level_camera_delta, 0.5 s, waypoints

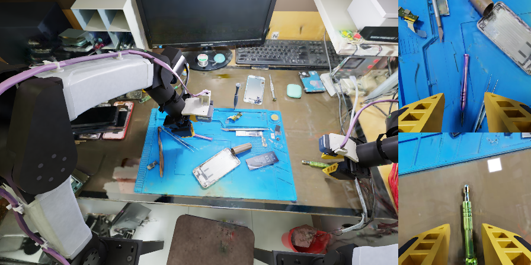R 348 521 182, -45 89 11, 25 0 97, 33. L -32 489 293, 46 88 -12, -21 -3 -98, 42. Camera 546, -2 87 48, 100 3 0

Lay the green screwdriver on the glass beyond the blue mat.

R496517502502500505499 L454460505502449497501
